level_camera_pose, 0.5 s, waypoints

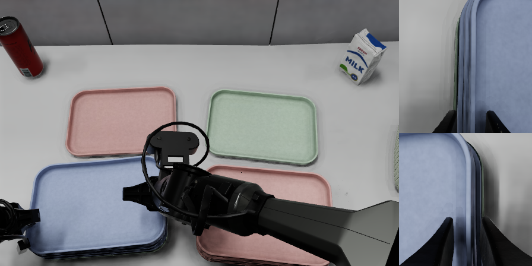R -73 635 246, -25 89 37, 97 24 9, 18. L -307 635 196, 19 91 37, 96 -25 12, 18. Camera 724, -1 87 50, 100 1 0
R482659311475589537597524509018 L423659299519591537596475512018

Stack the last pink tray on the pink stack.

R482650321474589537597524509019 L424650308521592534596475510019
